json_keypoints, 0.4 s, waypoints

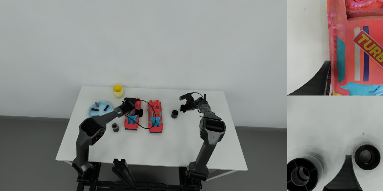R 456 -311 46, 41 20 -89, 46 -89 2, 55. L 377 70 59, 31 -2 -95, -6 -100 0, 99. Camera -134 -39 1023, 57 3 -82, 5 -100 -1
{"right": {"points": [406.6, -334.8, 152.6, 438.6, -277.8, 45.3, 473.2, -343.9, 46.4]}, "left": {"points": [340.2, 72.5, 172.9, 373.6, 10.7, 58.8, 380.5, 129.6, 58.6]}}

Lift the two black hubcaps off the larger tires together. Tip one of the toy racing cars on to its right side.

{"right": {"points": [403.8, -328.2, 167.8, 425.8, -254.7, 59.9, 482.9, -350.9, 64.0]}, "left": {"points": [340.4, 72.7, 172.9, 374.9, 24.5, 58.9, 380.0, 116.5, 58.7]}}
